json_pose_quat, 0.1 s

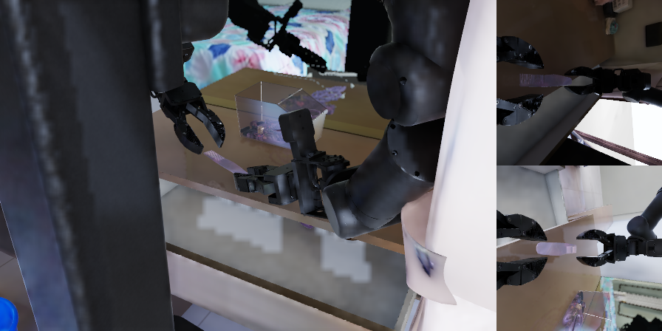R 131 -29 151, 26 91 -33, 96 -28 0, 28. L 163 90 178, -25 -82 -52, -96 29 0, 45. Camera -518 -497 604, 72 51 -47, 58 -82 0
{"right": {"position": [0.131, -0.029, 0.151], "rotation": [0.347, -0.653, -0.490, -0.462], "gripper": 0.028}, "left": {"position": [0.163, 0.090, 0.178], "rotation": [0.397, 0.520, -0.698, 0.292], "gripper": 0.045}}

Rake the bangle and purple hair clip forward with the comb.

{"right": {"gripper": 0.000}, "left": {"position": [0.167, 0.141, 0.208], "rotation": [0.392, 0.522, -0.700, 0.289], "gripper": 0.046}}
